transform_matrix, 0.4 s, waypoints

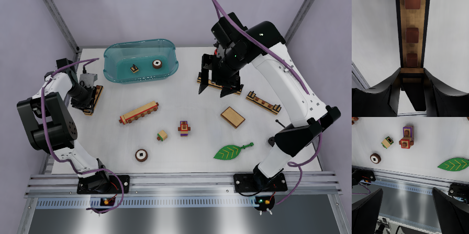R 240 -98 297, 22 29 -93, -1 -95 -30, 73. L 313 403 70, 25 -3 -97, -18 -98 -1, 31. Camera -165 17 872, 48 0 -88, -1 -100 -1
right matrix: 0.974 -0.012 0.224 0.240 -0.079 -0.953 0.294 -0.098 0.210 -0.304 -0.929 0.297; gripper: 0.073
left matrix: 0.953 -0.176 0.247 0.313 -0.174 -0.984 -0.030 0.403 0.248 -0.014 -0.969 0.070; gripper: 0.031

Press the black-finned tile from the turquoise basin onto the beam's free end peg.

right matrix: 0.974 -0.012 0.224 0.240 -0.080 -0.953 0.294 -0.098 0.210 -0.304 -0.929 0.297; gripper: 0.074
left matrix: 0.845 -0.486 0.224 0.290 -0.473 -0.874 -0.113 0.413 0.251 -0.011 -0.968 0.059; gripper: 0.018
